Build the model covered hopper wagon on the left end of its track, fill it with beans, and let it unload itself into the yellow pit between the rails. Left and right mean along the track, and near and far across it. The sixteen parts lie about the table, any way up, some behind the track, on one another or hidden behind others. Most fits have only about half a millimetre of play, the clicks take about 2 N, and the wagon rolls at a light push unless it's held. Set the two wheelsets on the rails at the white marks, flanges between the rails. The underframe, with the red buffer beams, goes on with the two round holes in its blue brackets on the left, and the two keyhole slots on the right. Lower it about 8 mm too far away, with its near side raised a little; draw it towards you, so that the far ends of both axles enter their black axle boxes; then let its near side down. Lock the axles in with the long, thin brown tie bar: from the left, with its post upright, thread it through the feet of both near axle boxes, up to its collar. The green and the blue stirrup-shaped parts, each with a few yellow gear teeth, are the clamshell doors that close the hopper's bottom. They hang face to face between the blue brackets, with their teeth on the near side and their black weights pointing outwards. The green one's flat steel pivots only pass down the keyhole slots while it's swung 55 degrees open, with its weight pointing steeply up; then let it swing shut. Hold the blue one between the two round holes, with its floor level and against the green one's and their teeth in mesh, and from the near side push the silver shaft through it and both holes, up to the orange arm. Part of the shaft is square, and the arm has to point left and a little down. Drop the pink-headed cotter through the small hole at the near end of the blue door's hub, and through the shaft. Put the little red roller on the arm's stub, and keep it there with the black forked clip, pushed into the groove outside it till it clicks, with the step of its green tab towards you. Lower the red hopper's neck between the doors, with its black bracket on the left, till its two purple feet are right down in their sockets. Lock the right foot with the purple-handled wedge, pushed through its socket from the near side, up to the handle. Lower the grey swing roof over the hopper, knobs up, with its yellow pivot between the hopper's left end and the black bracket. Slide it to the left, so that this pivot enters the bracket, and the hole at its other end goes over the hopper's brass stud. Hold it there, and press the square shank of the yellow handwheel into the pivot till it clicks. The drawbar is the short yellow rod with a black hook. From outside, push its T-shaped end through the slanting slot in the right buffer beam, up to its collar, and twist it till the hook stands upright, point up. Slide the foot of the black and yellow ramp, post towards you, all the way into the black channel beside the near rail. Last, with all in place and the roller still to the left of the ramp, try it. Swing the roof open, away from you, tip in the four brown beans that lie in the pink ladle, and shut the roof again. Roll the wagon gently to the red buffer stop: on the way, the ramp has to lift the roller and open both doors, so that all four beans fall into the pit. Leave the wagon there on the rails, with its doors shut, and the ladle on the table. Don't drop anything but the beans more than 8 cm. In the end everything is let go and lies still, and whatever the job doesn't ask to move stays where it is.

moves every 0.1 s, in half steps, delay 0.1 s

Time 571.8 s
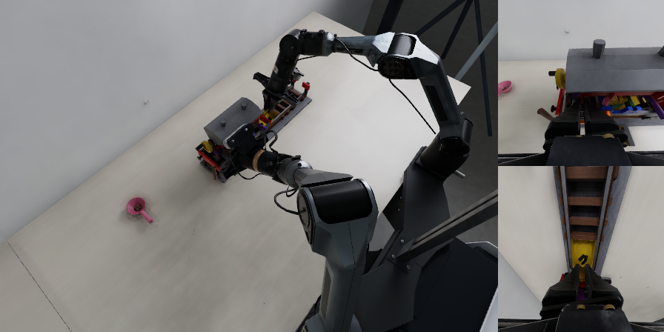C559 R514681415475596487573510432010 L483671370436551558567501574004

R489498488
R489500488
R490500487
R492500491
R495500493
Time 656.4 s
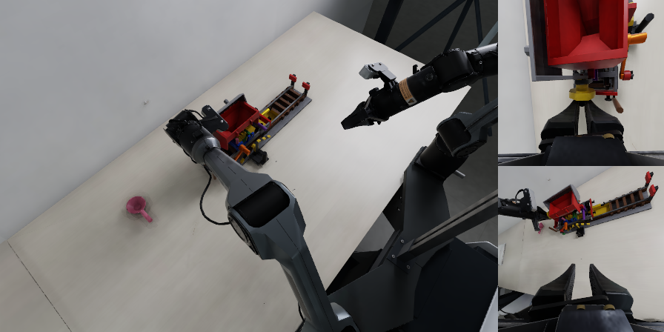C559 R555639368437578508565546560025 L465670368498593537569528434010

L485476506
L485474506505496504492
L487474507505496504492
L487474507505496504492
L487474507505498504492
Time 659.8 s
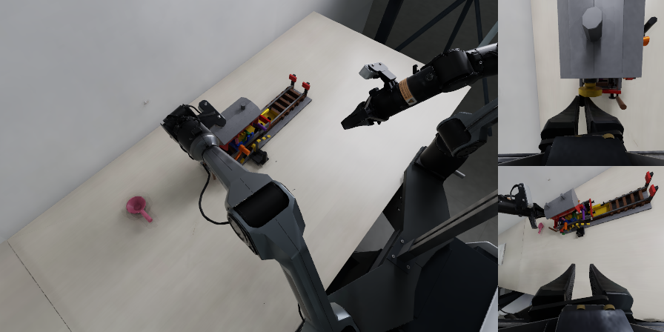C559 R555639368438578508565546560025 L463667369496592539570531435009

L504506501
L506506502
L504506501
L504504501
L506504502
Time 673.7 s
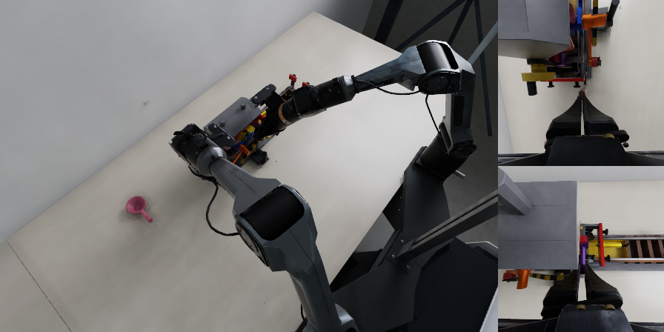C559 R508677394460586533569504573009 L471674353503597525573516433002

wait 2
L495490491
L489482478
R498500499501500498520 L491462473
R498500499501500498520 L498444468500498500500
R502492494501500498515 L497450472
R507484488 L493468479
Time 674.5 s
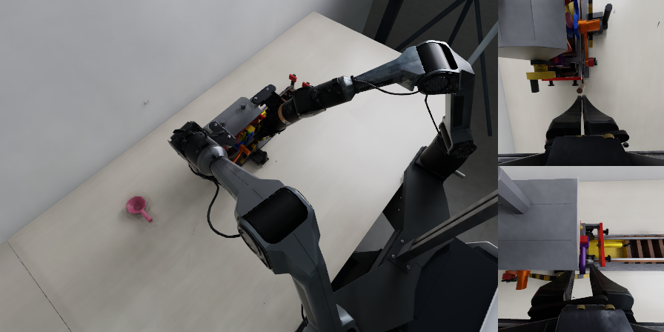C559 R507677394460586533569504573028 L473669351503597525571515432002

R512470484 L487484484
R518460484 L486490486
R522458485 L486490486
R526466487 L486490486
R524476489 L489490488
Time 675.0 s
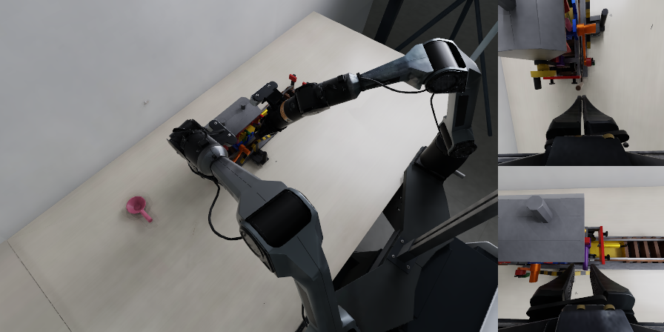C559 R508671392458584533568505573028 L472668350503597525572515432002

R524482489499502494500 L493494492
R524484489499500494500 L498498496
R524484489499500494500
R523484490499502494500
R522486492499502494500
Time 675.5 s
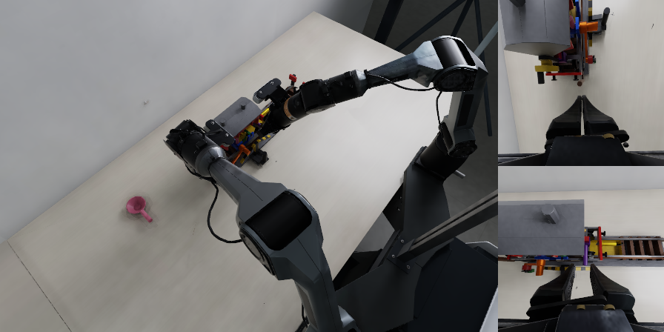C559 R509668391458584533568505573028 L471667350503597526573516433002

R521492493499502494500
R518494494
R517498495499502494500
R517498495499502494500
R515498497
R517498495
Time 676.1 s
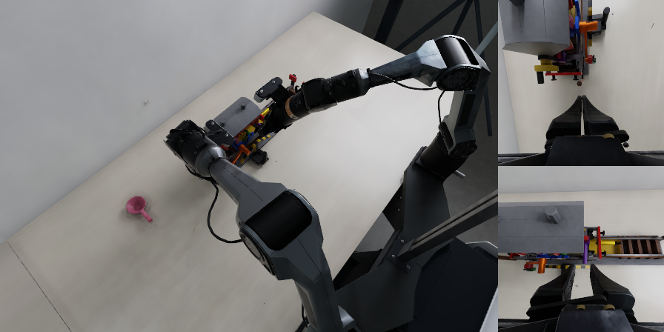C559 R510667390458585533568505573028 L471667350503597526573516433002

R512498497
R507498498
hold
hold
hold
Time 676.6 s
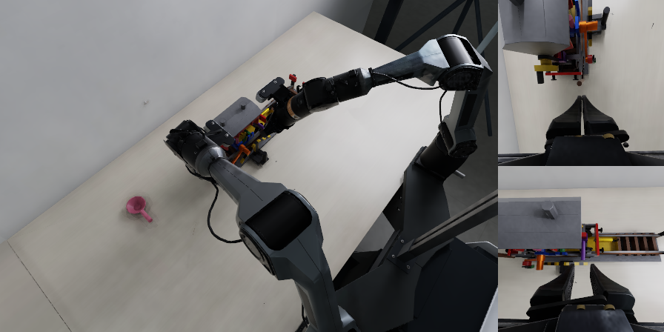C559 R512667390460586533569504573028 L471667350503597526573516433002

hold
R525494517500494500500 L512488492499508507520
R547490535497488500500 L524476483499516514520
R562486547496482502500 L530466478498524519511
R542488541498488503500 L523472490499520517500
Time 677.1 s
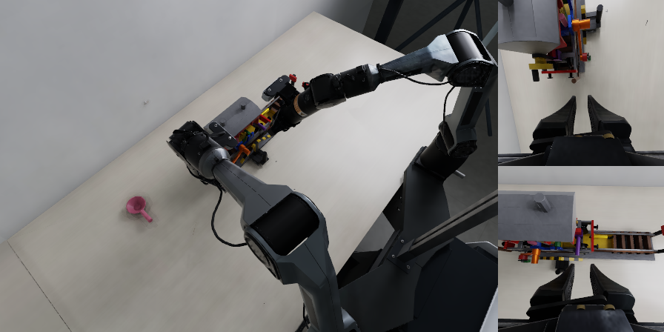C559 R519666393460587530565503576028 L474664345500597523569517429022

R542490537498488503500 L518476497499520517500
R551490536498486503500 L518480497499522520500
R564490538498484503500 L521478493498526522500
R545490531498490503500 L514484498500520516500
R547492527499490504500 L513484503500520516500
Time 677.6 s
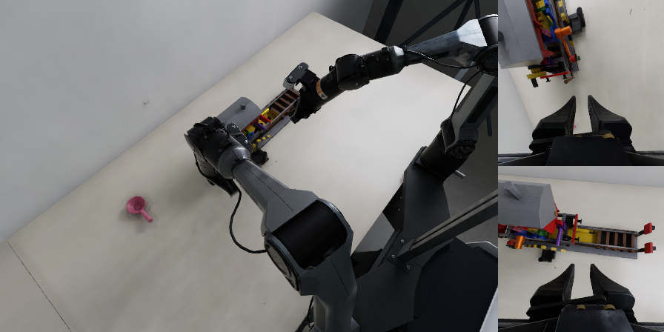C559 R531664400459588525558504582028 L478659343493597522556522420022

R556492527501488506500 L513484503501522518500
R569492532502486507500 L519482502498524522500
R547494525502492507500 L513484503499520517500
R548494523504492508500 L512486504499520517500
R557496522505492509500 L513486506501522518500
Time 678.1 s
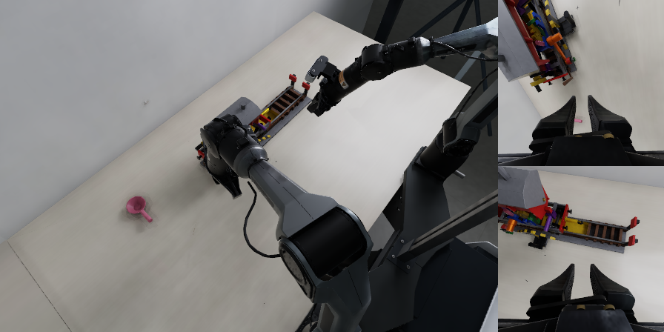C559 R543663403456587522552505586028 L481657342487597521545525414022

R571496526508490509500 L516484505501526521500
R577500523510492510500 L517484508500528523500
R577502523511494512500 L515486510500528523500
R573502520512494510500 L515486510500528523500
R546500516509498507500 L517486511497532526500
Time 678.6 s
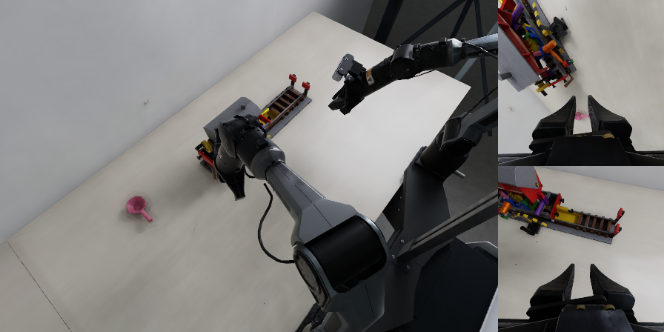C559 R561663407451584523546502589028 L485654341477595522525528407022

R517496514507500508500 L519486515496536530500
R498494512502502507500 L518488519497538533500
R494494511503502505500 L518490522497540533500
R494494511503502505500 L516494525498540532500
R494494511502504504500 L515494530498540532500
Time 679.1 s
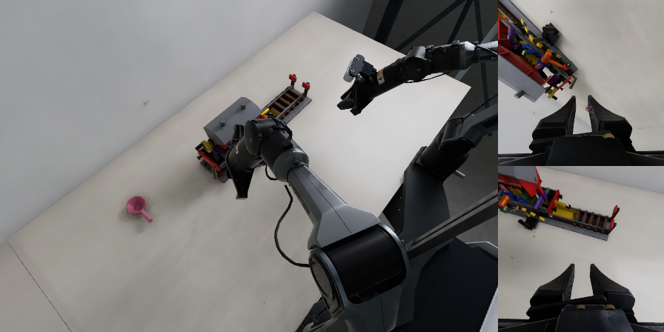C559 R564663407450583523544502590028 L488653342466591525500527404022

R495496509 L514498534498540532500
R498498506 L513500536497540533500
R499500504 L512504540497542533500
R499500502 L509506543497542533500
L508510547495542532500
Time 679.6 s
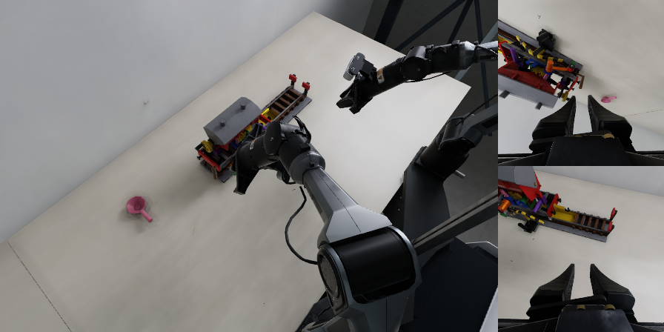C559 R564662408448582525545502589028 L490653347455583532471521407022

L508518550495540532500
L508528555493540531500
L508532555495538529500
L506526543497528520500
L506524538496522515500
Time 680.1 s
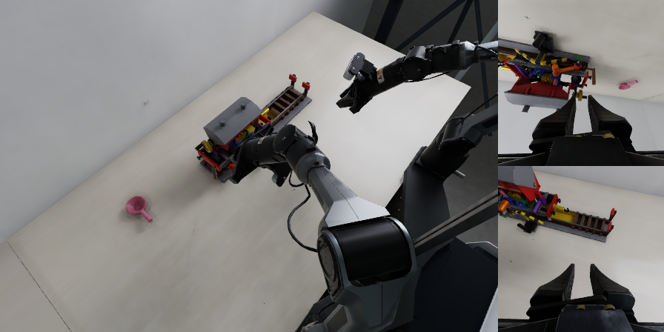C559 R564662408448582525546502589028 L490656355448574542445509417022

L504522534497518510500
L504522534497516510500
L505520532498514509500
L505516529499514507500
L505514529499514507500
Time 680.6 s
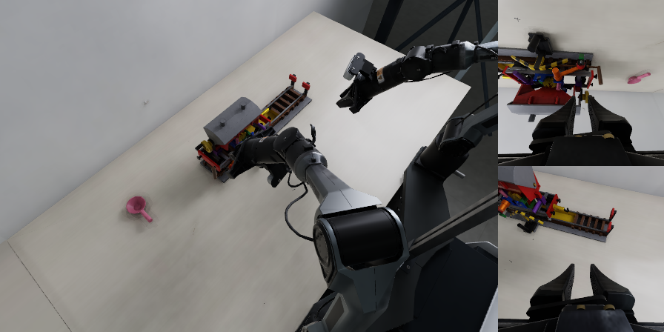C559 R564662408448582525546502589028 L489660360446571545437502422022

L505514529499512507500
L505516529498512506500
L506512525500510503500
L507506521502508501500
L507504516
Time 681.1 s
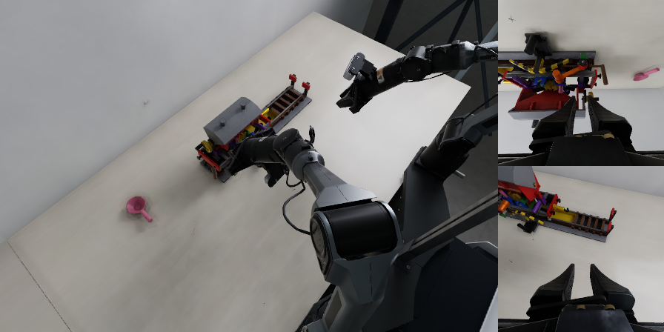C559 R564662408448582525546502589028 L489661362446570548433499425022

L507504513
L506506512
L507506513
L506504512
L504500508
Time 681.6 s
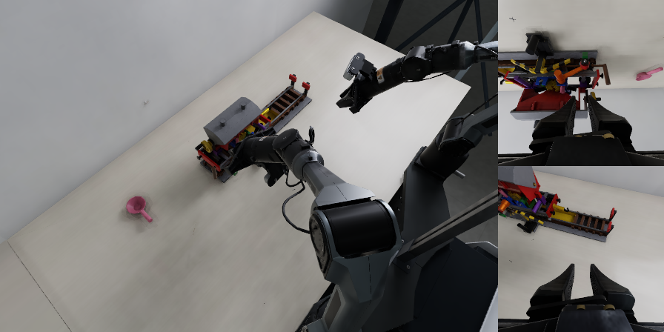C559 R564662408449582525546502589028 L489662363447569548433499426022

L503500505
hold
hold
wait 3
L488510506
L479520514
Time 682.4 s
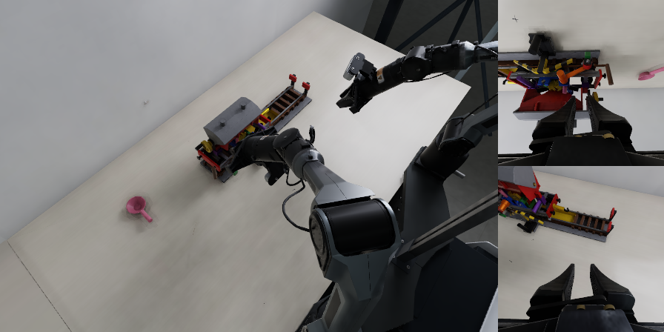C559 R564662408449582525546502589028 L490662364447569549432500427022

L481518511
L477520510
L477518510
L476518511
L482512506
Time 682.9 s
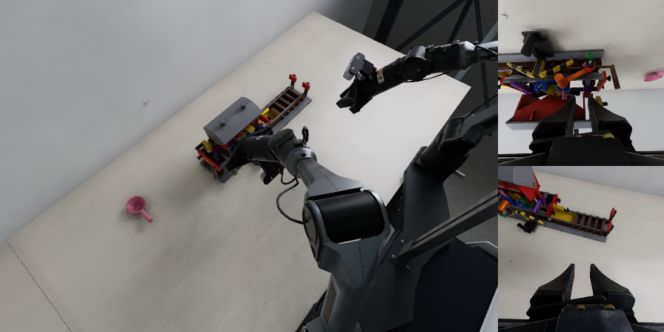C559 R564662408449582525546502589028 L488666367448569549431499428022

L483508505
L483508505
L483510505
L482512503
L482512503
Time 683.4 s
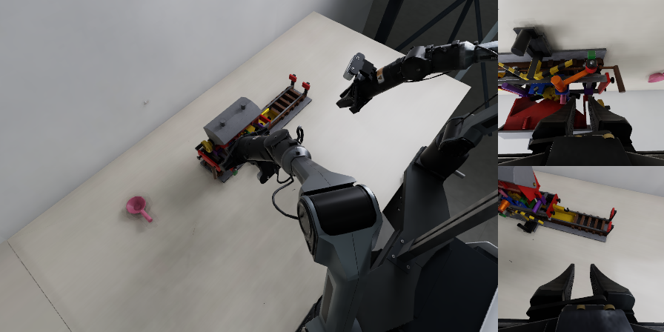C559 R564662408449582525546502589028 L486669369448569549431499428022

L485508503
L487504500
L490500497
L490500497
L491500495
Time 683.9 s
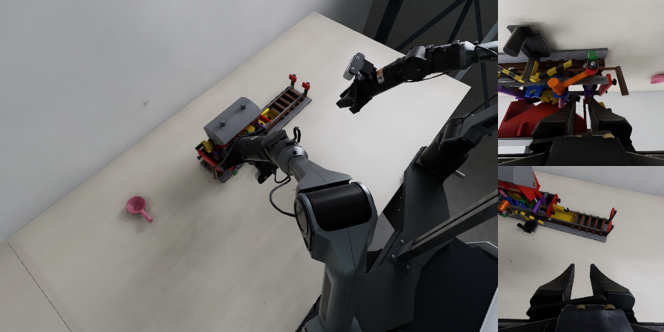C559 R564662408449582525546502589028 L485670370448569550431499428022

L493498497
L493500497
L496500499
hold
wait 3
L503500502500498500488
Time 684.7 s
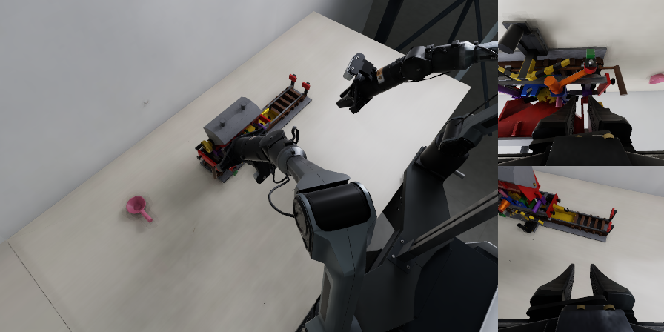C559 R564662408449582525546502589028 L484670370447569549431500427022

L511500506500498500488
L515500510500500500493
L512502507
L514502508
L518500512
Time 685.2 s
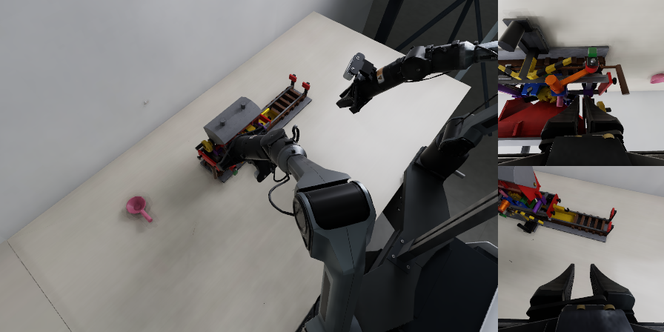C559 R564662408449582525546502589028 L484670371447569549432500427009

L520500513
L520500513
L522500515
L520500513
L521500512
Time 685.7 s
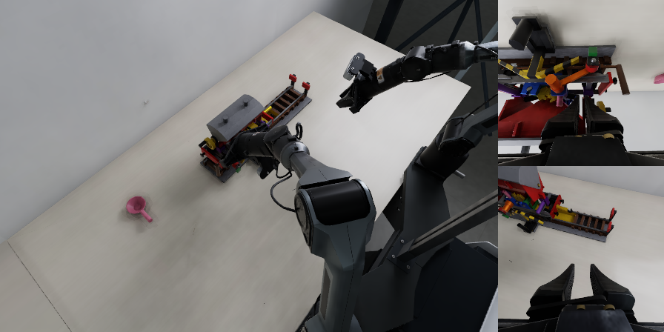C559 R564662408449582525546502589028 L486670373447569550432500427009

L521502512
L521502512
L520500513
L522500515
L520500513
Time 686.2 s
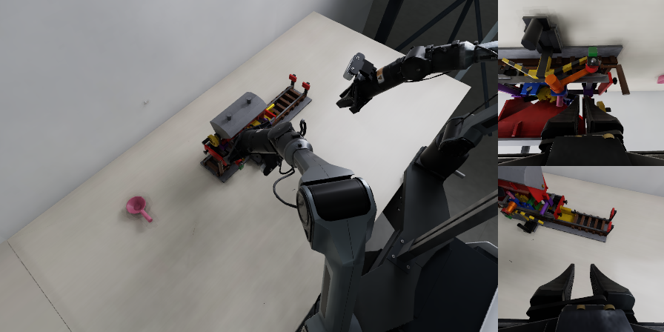C559 R564662408449582525546502589028 L488670376447569549432500427009

L521500512
L521502512
L521502512
L521502512
L523500513
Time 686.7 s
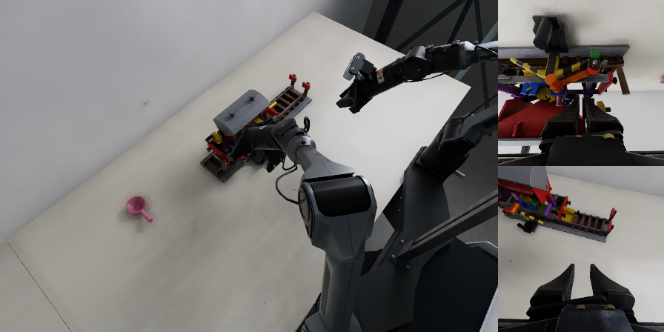C559 R564662408449582525546502589028 L490670379447569549432500427009

L521500512
L523500513
L523502513
L521502512
L523502513
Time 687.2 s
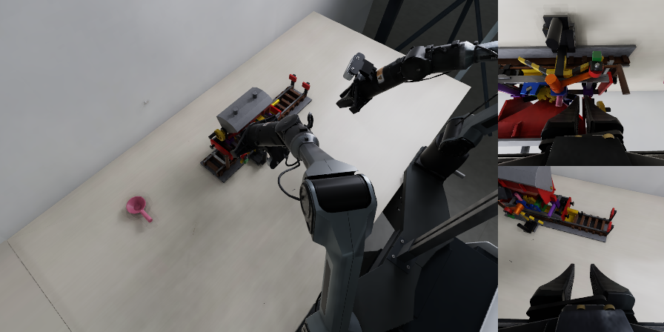C559 R564662408449582525546502589028 L492670381447569549432500426009

L523500513
L523500513
L523500513
L523500513
L523500513
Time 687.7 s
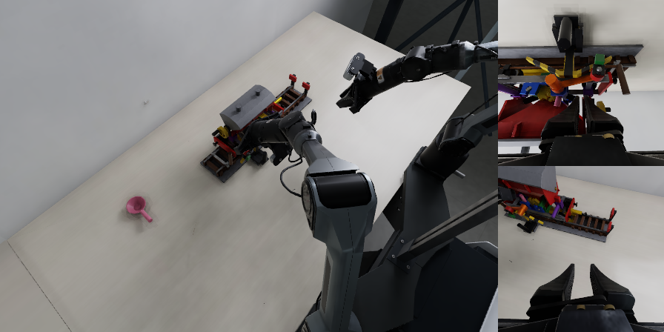C559 R564662408449582525546502589028 L494670383446569549432500426009

L523502513
L524500514
L523500513
L524500512
L524500512
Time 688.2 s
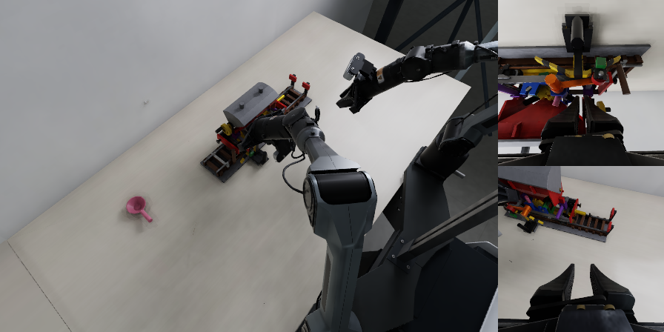C559 R564662408449582525546502589028 L497670386446569549432500426009

L524500512
L523500513
L524500514
L524500512
L526500513
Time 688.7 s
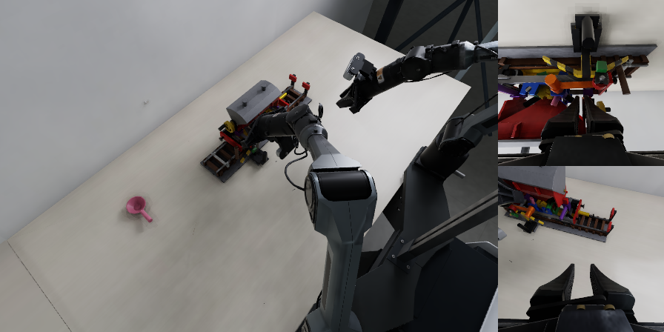C559 R564662408449582525546502589028 L499670388446569549432500426009

L524500514
L523500513
L524500512
L522500510
L522500510
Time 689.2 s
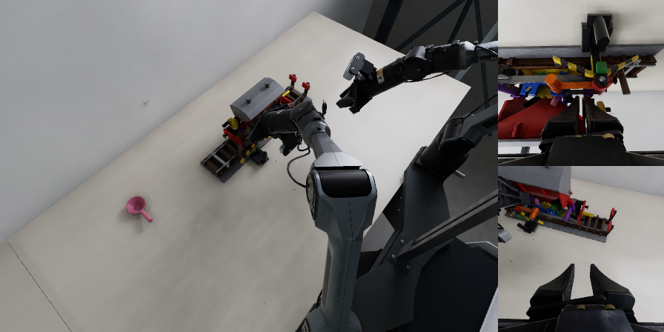C559 R564662408449582525546502589028 L501670391446569549432500426009

L522500510
L524500512
L522500510
L522500510
L524500512
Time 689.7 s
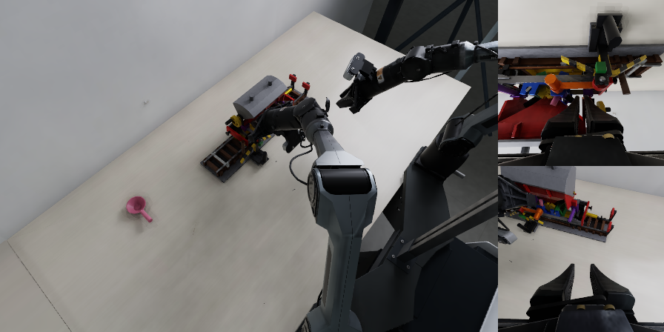C559 R564662408449582525546502589028 L503670393446569549432500426009

L522500510
L524500512
L524500512
L522500510
L522500510
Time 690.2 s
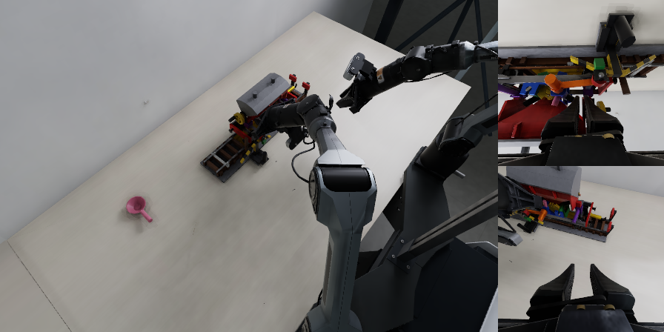C559 R564662408449582525546502589028 L506670396446569549432500426009

L522500510
L521500509
L522500510
L522500510
L522500510
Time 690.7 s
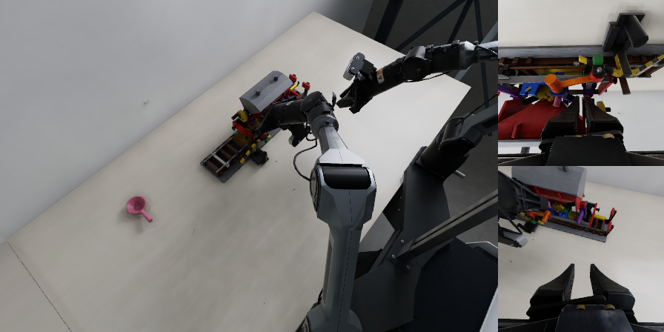C559 R564662408449582525546502589028 L508670399446569549432500426009

L522500510
L522500510
L521500509
L522500510
L522500510
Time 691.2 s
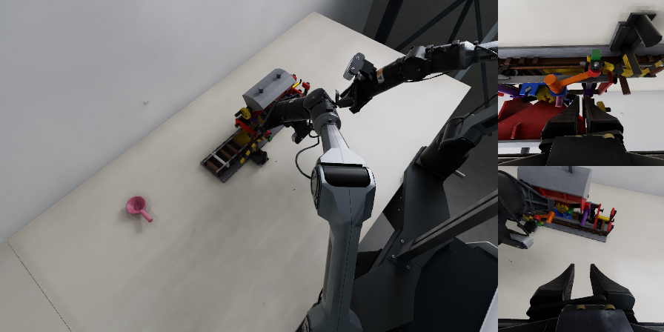C559 R564662408449582525546502589028 L510670401446569549432500426009

L522500510
L522500510
L522500510
L524500509498502499500
L524498509
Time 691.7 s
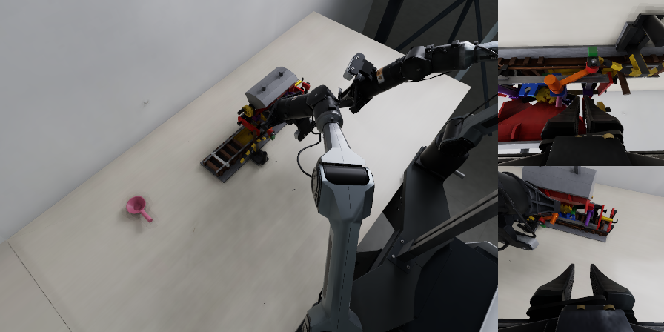C559 R564662408449582525546502589028 L512670403446569548433499426009

L524498512
L525498510
L521500506
L516500502
L514500498
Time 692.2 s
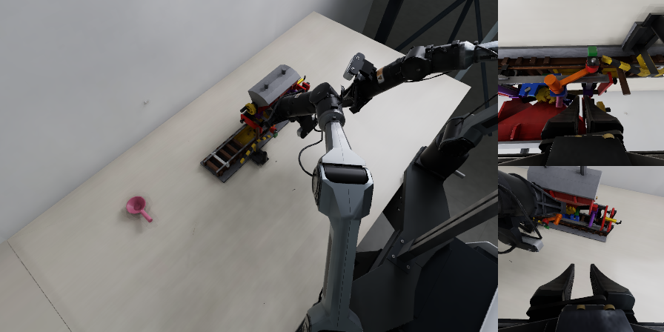C559 R564662408449582525546502589028 L514670405446569549433499426009

L514500498
L514500498
L512500497
L511500499
L510500500
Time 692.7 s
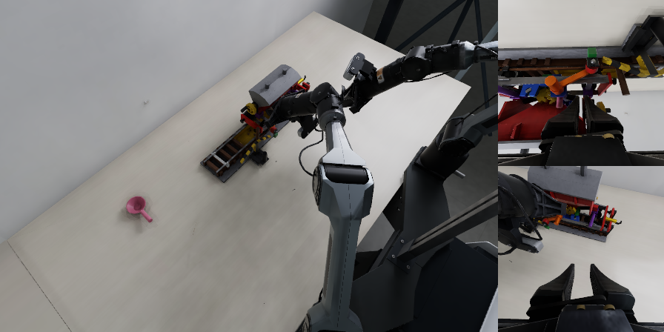C559 R564662408449582525546502589028 L514671405446569548433499426009

L507498501
L506498502
L506498502
L503498502
hold
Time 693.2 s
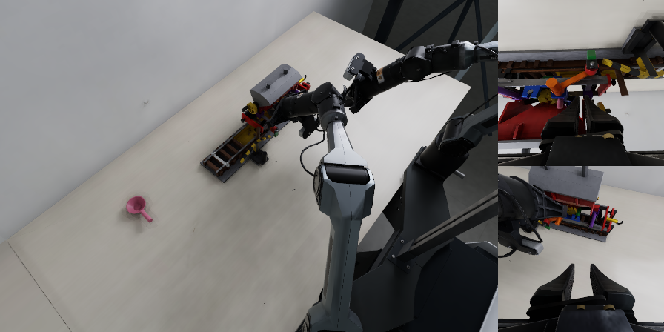C559 R564662408449582525546502589028 L515671405447569548432499427009

hold
hold
L493498499501498498513
L488496498501498498513
L498492493501498498508
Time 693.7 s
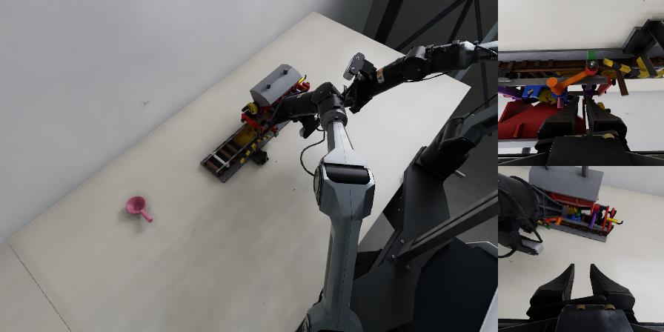C559 R564662408449582525546502589028 L516671405447570548432499426021

L508484486
L520470475
L529454467
L533446462
L534444458
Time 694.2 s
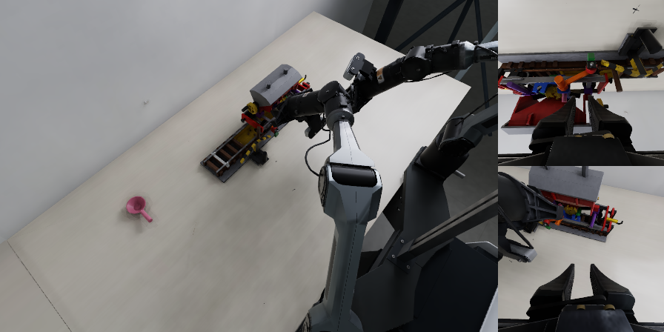C559 R564662408449582525546502589028 L520666402448570549431500427022

L516462467
L500480477
L490494487
L484500488498496503500
L483500489498496503500
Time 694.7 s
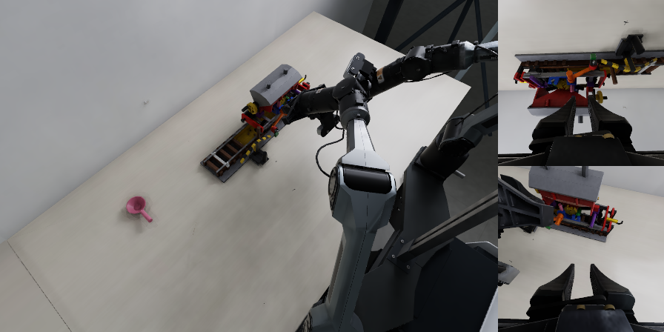C559 R564662408449582525546502589028 L526660399449570550430501428022

L486496492
L488494496
L491494498
L494498501
hold
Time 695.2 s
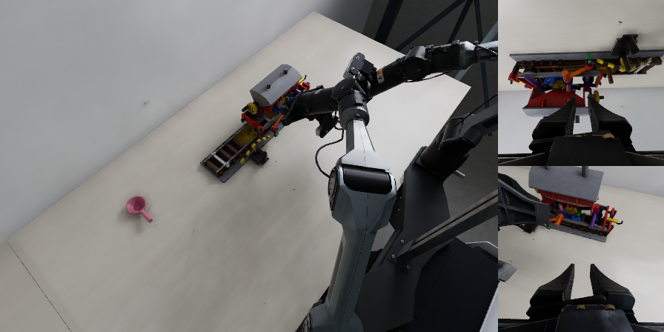C559 R564662408449582525546502589028 L524660398447569549432500427022

hold
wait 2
L491484505512494492500
L483468509524488486500
L471462508529478477500
L465464508528474471500
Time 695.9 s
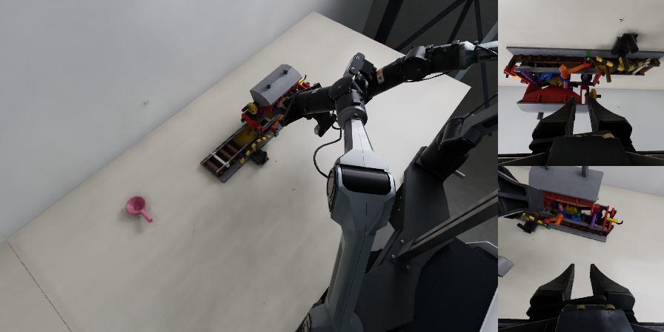C559 R564662408449582525546502589028 L522658398447569550436506424022

L463472504523474468500
L465476503522474463500
L468478502523472462500
L470478502523472462500
L472482500523472462500
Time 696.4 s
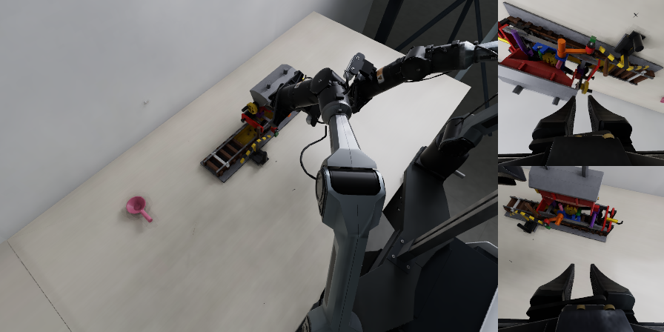C559 R564662408449582525546502589028 L512653397450572549456528414022

L470484499520472462500
L468486498520472462500
L470488496518472461500
L471492492518470461500
L471492492517470463500
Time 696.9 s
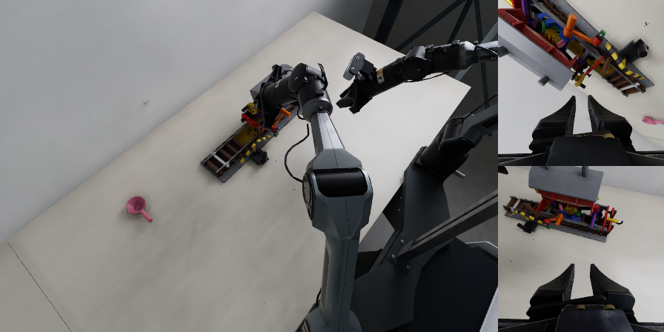C559 R564662408449582525546502589028 L503652395458578547486546412022

L473494489516468461500
L473496489516468461500
L474498484514468460500
L474500484514468460500
L478502483513468462500
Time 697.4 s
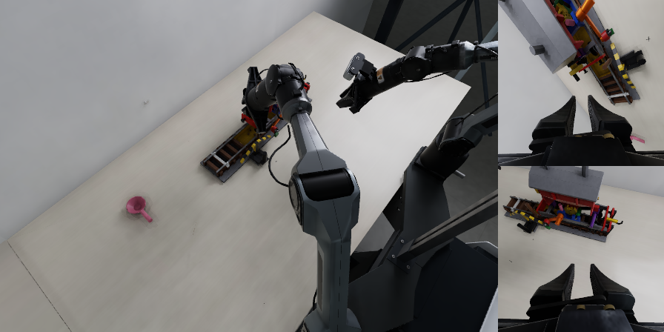C559 R564662408449582525546502589028 L496653391465583544515551416022

L479504481511468460500
L482510478508468461500
L483514476508468461500
L484516475508468461500
L486516476506468461500
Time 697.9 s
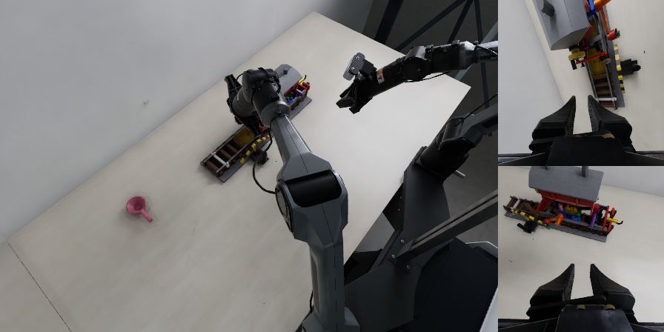C559 R564662408449582525546502589028 L490654386475588542546548425022

L489516476506466461500
L490516474506466461500
L491518473506466461500
L492518471504466460500
L494518472503466461500
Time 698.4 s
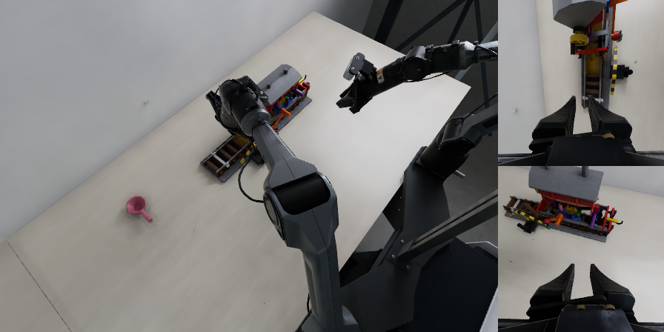C559 R564662408449582525546502589028 L485659379488592538574534442022

L496518473503466461500
L498518473503466461500
L498518473503466461500
L500518474503466461500
L500518474503466461500
